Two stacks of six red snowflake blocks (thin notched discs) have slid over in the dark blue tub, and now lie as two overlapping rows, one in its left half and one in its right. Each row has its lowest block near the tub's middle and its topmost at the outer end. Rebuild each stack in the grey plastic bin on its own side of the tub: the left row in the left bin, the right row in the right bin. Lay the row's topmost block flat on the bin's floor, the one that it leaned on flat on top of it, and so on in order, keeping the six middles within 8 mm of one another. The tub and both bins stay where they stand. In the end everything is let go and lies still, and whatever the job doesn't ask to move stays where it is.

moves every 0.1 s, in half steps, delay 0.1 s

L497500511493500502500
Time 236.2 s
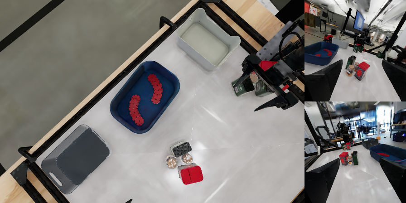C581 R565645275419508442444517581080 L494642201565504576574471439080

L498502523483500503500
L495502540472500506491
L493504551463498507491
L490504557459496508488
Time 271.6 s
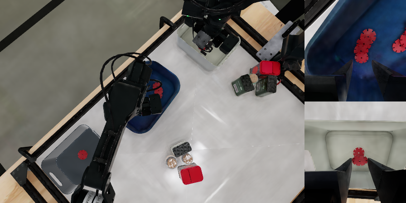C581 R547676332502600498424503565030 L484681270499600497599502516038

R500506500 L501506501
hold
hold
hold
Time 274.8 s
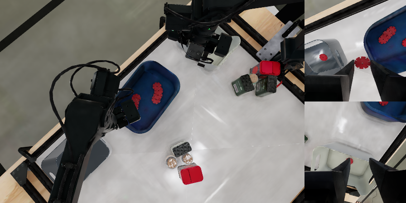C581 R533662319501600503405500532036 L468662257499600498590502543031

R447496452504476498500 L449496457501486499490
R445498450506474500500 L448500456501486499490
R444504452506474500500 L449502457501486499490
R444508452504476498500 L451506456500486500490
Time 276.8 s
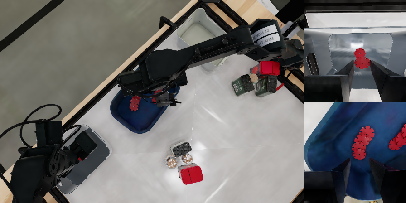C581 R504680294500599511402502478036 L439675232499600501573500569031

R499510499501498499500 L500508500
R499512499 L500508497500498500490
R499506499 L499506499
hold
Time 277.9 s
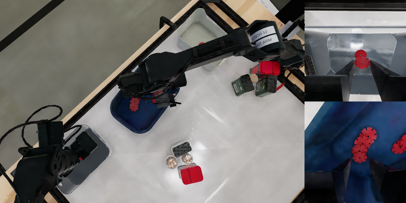C581 R504684294500599511403502477036 L439678232499600501572500570031

R499516501 L500530500
R500510500 L500522500
R500504500 L500516500
R500504500500500500485 L500506500500500500508
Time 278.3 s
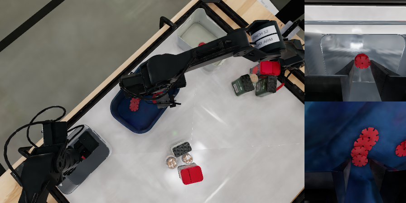C581 R504686294498599510403501477036 L439684233499600501572500570031

R500504500500500500485 L499504499
R501502501500500500490 L499502499500500500514
R501502501500500500491 L500500500500500500506
R500490500500504500491 L500496500
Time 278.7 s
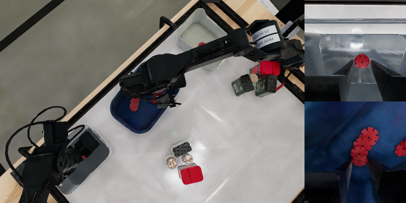C581 R504686293498599510403500477030 L439684232499600501572500570037

R500480500500508500490 L500492500
R501458501497514500490 L500482500500504500500
R503442503496520502490 L501470501501508501500
R507438510497522503490 L506452506503514500500
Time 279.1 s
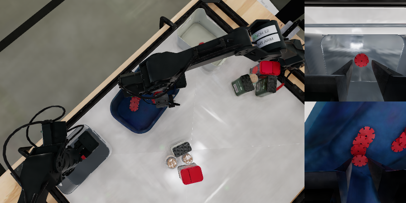C581 R504682294499600510401501484030 L439682233499600501573500569037

R514440514497520503490 L509440508503520500500
R523446519497520503490 L517438517503520500500
R527450523496520502490 L523444522503520500500
R532458530496520502490 L533452532504520501500
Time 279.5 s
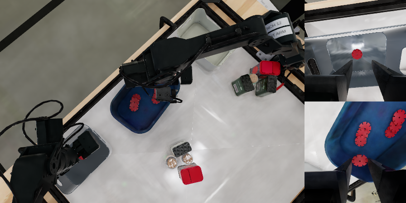C581 R507671297499600509400499499030 L441671235499600503581499559037

R538464533496520502490 L539458537504520501500
R542474537496522502490 L545470540503522500500
R542480537496522502490 L545476543503522500500
R542484537497520503490 L549484544503520500500
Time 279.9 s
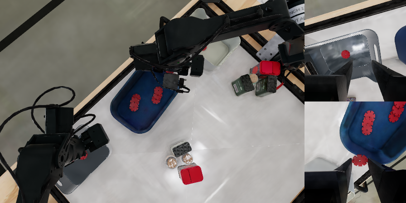C581 R515665304500600506401499513030 L449663243500600506588498547037

R543488539499520501490 L551488545504520501500
R545492540497520500490 L549494547503520503500
R545494540496520502490 L549498547503520503500
R545498540496522502490 L549500547501520501500
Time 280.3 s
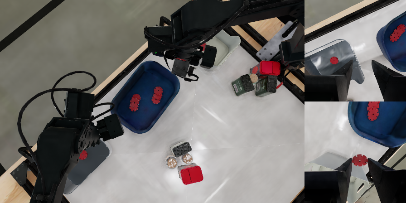C581 R524663312501600504404500527030 L459662252500600508594497534037

R543500539497520500490 L549502547504520501500
R543502539497520500490 L548506546504520501500
R543502539497520500490 L548508546504520501500
R543508539496522502490 L548514546503522503500
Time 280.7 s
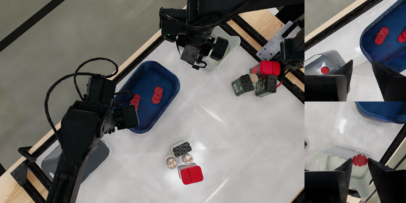C581 R533663320502600502409500541030 L469663261501599510598497520037

R543512539497522500490 L548520546503522503500
R542520537497520500490 L546528541503520503500
R538522533499520501490 L541534539503518503500
R523516519499512501490 L523522522501512501500
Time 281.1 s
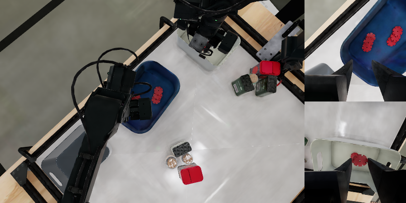C581 R542666328502600500416502554030 L478668269501599512600498506037

R516518512499510501490 L515524517501510501500
R514522514499512501490 L513530515504510501500
R516524515497512500490 L514534514501512501500
R510516510499508501490 L509524508501508501500
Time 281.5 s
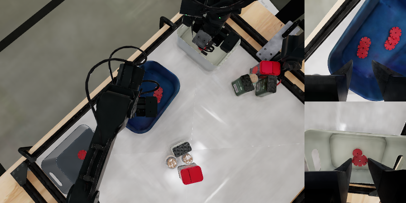C581 R546671331502600499421502561030 L482674273501599513600499498037

R503514503 L504518504501506501500
R501514501501504501490 L503520503
R501512501 L503518503
R500510503500504500490 L501516501500502500500
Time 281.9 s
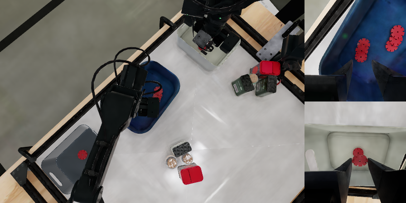C581 R547674332502600498423502564030 L483678274501599514600500494037

R500508503 L500514500
R501508501 L499512501500504500500
R501508501 L501510501
R500508500499502501490 L501510501
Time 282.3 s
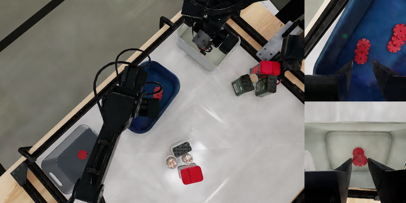C581 R547676332502600499424502565030 L483680274501599514600500492037

R499506501 L500508500
L500506500
hold
hold
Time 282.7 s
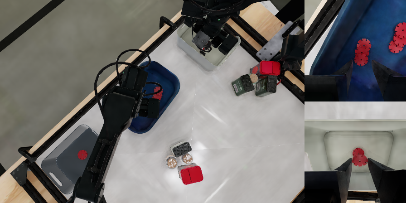C581 R547677332502600498424503566030 L483682274501599514600500492037

hold
R501514499 L500512500500502500500
R501532499 L499520501501504501500
R501534499 L499522501
R500530500 L499518501
R500522500 L500512500
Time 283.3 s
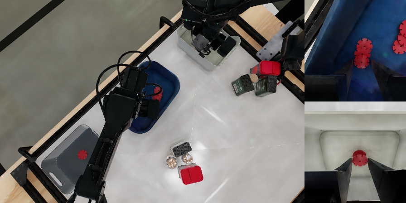C581 R547682332501600498424502565030 L483685274501599514600500490037

R500514500 L500506500
R499506499500500500507 L499502501500500500485
L500502500500500500485
R500502500500500500514 L500500500500500500490
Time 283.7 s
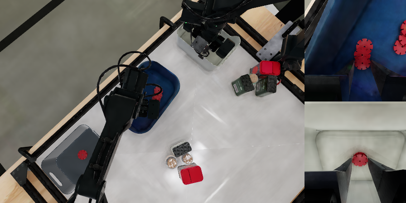C581 R547685332501600498424502565030 L483686274501599515600500490031

R499500501500500500506 L499500499500500500492
R499496501 L499488499499496499492
R500492500 L499478499497492500492
R500480500 L497458500499488499490
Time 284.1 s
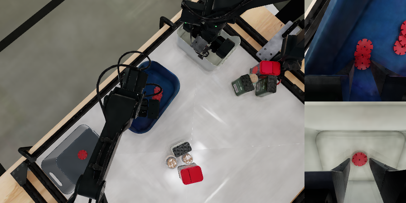C581 R547685332502600498424503565037 L483685274501599514600500491031

R499470501500496500500 L494444494497484497490
R494452497499490501500 L488440489497482497490
R493440493499488501500 L483440483497480497490
R484436485497486503500 L475448477497480497490
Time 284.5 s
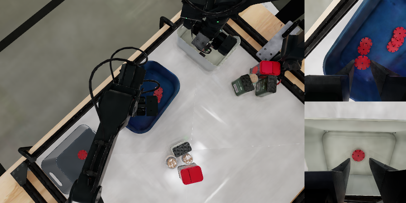C581 R547678332501600498422502563036 L481675273500599512600499503031

R477440478497488503500 L470454471497482497490
R468446470499488501500 L465464464497482497490
R464454463499486501500 L462470461499480499490
R458466457499486501500 L461476460499480499490
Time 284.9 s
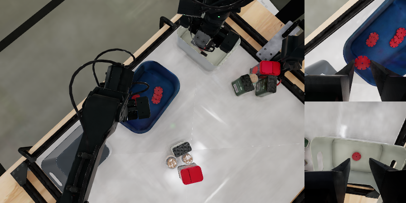C581 R542666327501600496417503555036 L475666267500600509599498516031

R455474454497488500500 L458480460499480499490
R454484453497488500500 L457486459497482497490
R452488452499488501500 L455490457497482497490
R451492453499488501500 L458494457499482499490
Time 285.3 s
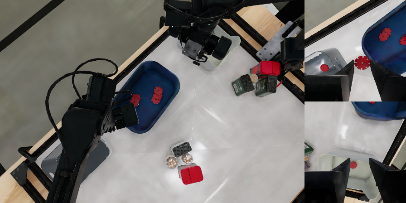C581 R533662318500600495412503548036 L466663259500600507596498529031

R451496450499488501500 L457496459499480499490
R451502453499488501500 L458498457499480499490
R452502452497486503500 L455500457497480497490
R452508452499488501500 L455502457497482500490
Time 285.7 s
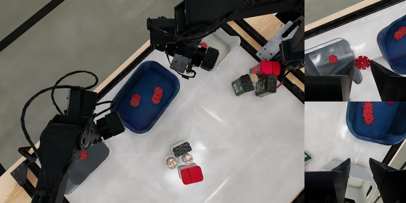C581 R523661308500600494408502540036 L457662250500600506591498542031

R451512450499488501500 L457504459497482500490
R454520453499488501500 L459508459499482499490
R455524454499486501500 L458512457499480499490
R458532457497486503500 L458518460497480500490
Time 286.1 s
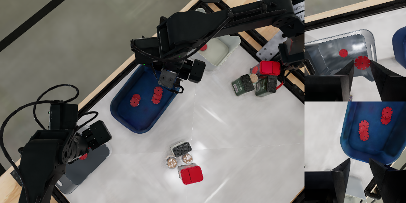C581 R513665298500600493405502532036 L449663242499600504584498553031

R461540463497488503500 L461522463497482500490
R478528479499494501500 L477514478499490499490
R486528486500494500500 L484518485500490500490
R488534489499492501500 L486522486500490500490
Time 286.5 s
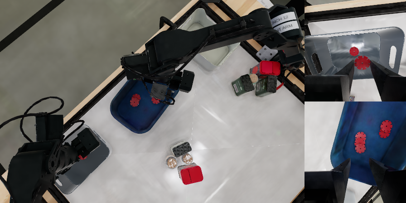C581 R508671292499600491403501526036 L442667236499600502578499562031

R486538489499492501500 L483524483500488500490
R491526492 L488514489500492500490
R496520496500496500500 L494514494
R499518499 L499514499500498500490
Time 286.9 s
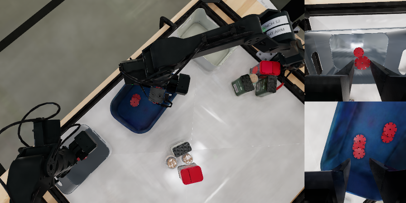C581 R506677290499600491402501522036 L440671233499600501574500567031

R500520497 L497514497
R500516497 L499510499500496500490
R499512499500498500500 L499508499
R497510500 L499510499
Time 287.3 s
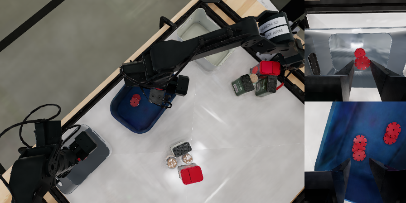C581 R505680290499600491402501521036 L439674232499600501573500568031

R499512499 L499508499
R500512500 L499508499
R500510500499498501500 L499506499500498500490
R500506500
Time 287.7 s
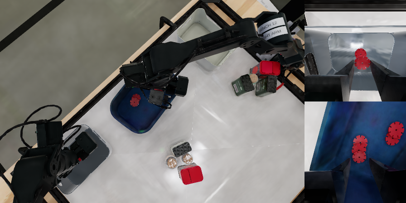C581 R505682290499600491402501520036 L439676232499600501572500569031

hold
hold
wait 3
R500508497500496500500 L500516503
R500518494500492500500 L497534506
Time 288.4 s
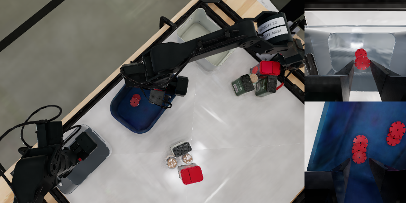C581 R505683290499600490402501519036 L439676232499600501572500569031

R500520497500492500500 L499538504
R501520499 L499530501
R500512500 L500520500
R500506500 L500514500
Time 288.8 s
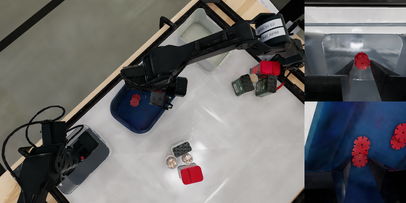C581 R505686289499599490401500515036 L439682232499600501572500570031

R501502501501500499484 L500508500500500500508
R501502501501500499484 L500504500
R500502500500500500491 L499500501500500500514
R500500500500500500491 L499500501500500500506
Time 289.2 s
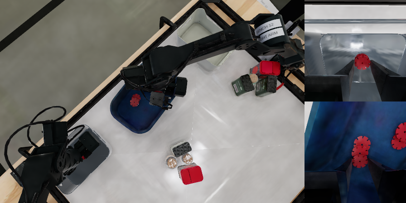C581 R505687289499600490401501515030 L439684232499600501572500570033

R501488501501504499491 L501496501
R500476500500506500490 L501492501
R503460503501508499490 L501480501503506500500
R503446506501510499490 L500470503503510500500
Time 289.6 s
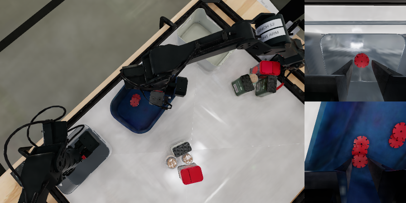C581 R505684289499600491402501517030 L439683232499600501572500569037

R509440511501512499490 L504452507504520498500
R516444518501514499490 L509440511506526500500
R523450525501514499490 L522438521506528500500
R528454529501514499490 L528442526506526500500
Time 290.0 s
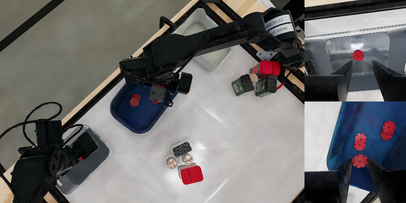C581 R508673292500600492403502525030 L440673234500600504581498558037

R533464535501512499490 L536452537506526500500
R538472539501512499490 L541462541506528500500
R542478543503512497490 L545472546506528500500
R542482543503512497490 L545476548507528501500
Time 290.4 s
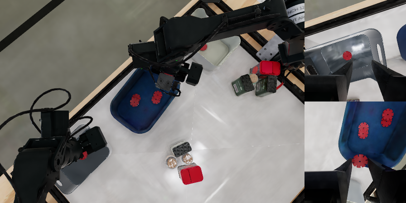C581 R514665299500600493406503534030 L447664242501600508590496542037

R542488543501512499490 L546486550507528501500
R542492543501514499490 L549490550507528501500
R543496544501514499490 L551494551506526503500
R543498544503512500490 L549498553506526503500
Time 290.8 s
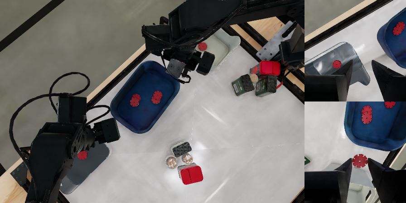C581 R523663307501600494409503542030 L457662252503599512597495524037

R543500544503512500490 L549500553506526503500
R542500546501512499490 L551502551507528501500
R543504544501512499490 L549504550507528501500
R543506544501512499490 L549508550506528503500
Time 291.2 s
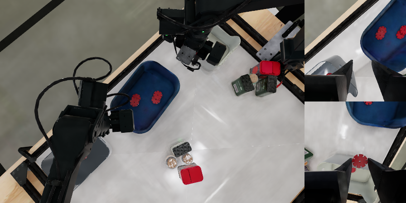C581 R531662316501600495414503550030 L467663262504599515600495505037

R542510543501512499490 L546512550507526504500
R542514543501512499490 L546516550507526504500
R541520541503512500490 L544526547507526504500
R538524539503512500490 L542532543507526504500
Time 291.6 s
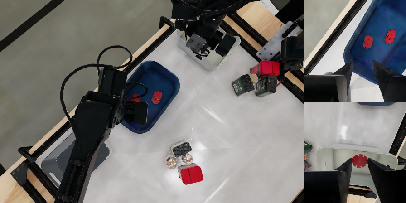C581 R540665325501600496418503557030 L476666271505598519599497486037

R522514524503508500490 L525522526506516503500
R516518515501506499490 L519526518504514501500
R516524515501506499490 L515532517504514501500
R517526517501508499490 L515534517503516503500
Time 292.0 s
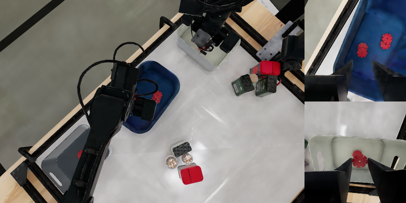C581 R544668330502600497421503562030 L481672277506597522597499474037

R510518512 L510522510503512503500
R506516508 L506518506503506503500
R502516504 L503518503501504501500
R503514503500502500490 L503518503
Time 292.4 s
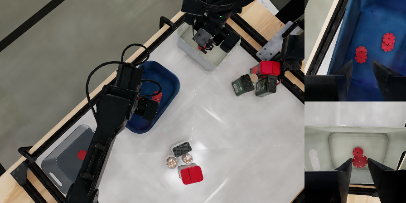C581 R546672332502600498424503564030 L483677278506597523594501467037

R504512501 L501516501500504500500
R503510503 L501512501
R501510501 L501510501503504500500
R501510501500502500490 L501510501
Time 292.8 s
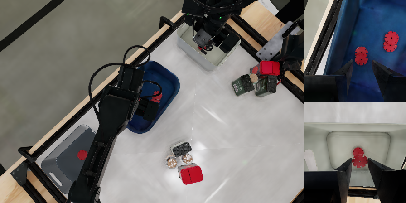C581 R547675332502600498424503565030 L483680278506597523594502465037

R501510501 L501510501
R501508501 L501508501
R501504501 L499506501
hold
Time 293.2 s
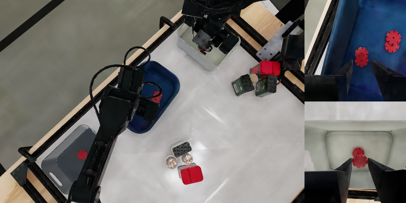C581 R547676332502600498424503565030 L483682279507597524593502464037

hold
hold
R499518499 L500510500
R498534496 L501520501
R498536496 L501522501
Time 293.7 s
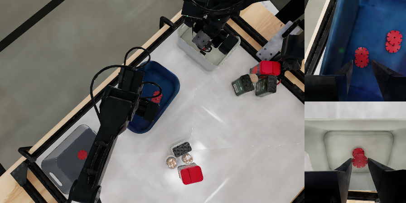C581 R547678332502600498424503565030 L483683279507597524593502464037

R497528497 L500520500
R500520500 L500512500
R500514500 L500506500
R500508500500502500508 L500504500499502501485
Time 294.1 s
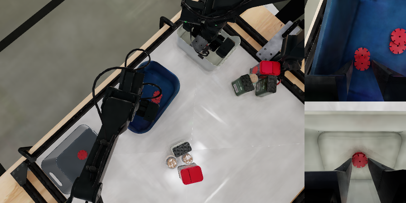C581 R547684332502600498424503565030 L484686279507597524593502464037

R500504500 L500504500499502501485
R500500500500500500514 L500500500500500500490
R499500501500500500506 L499500499500500500492
R499496501 L499490499497496500492
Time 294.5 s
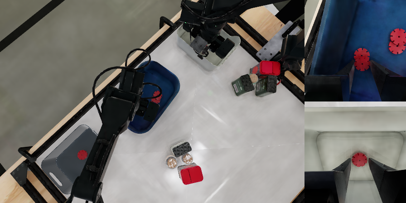C581 R547685332502600498425503566037 L484686279507597524593502464031

R500492500 L499476499496490499492
R500480500499498501500 L497456497496482496490
R500470500 L494444494496478496490
R494452494497494503500 L487438488496476496490
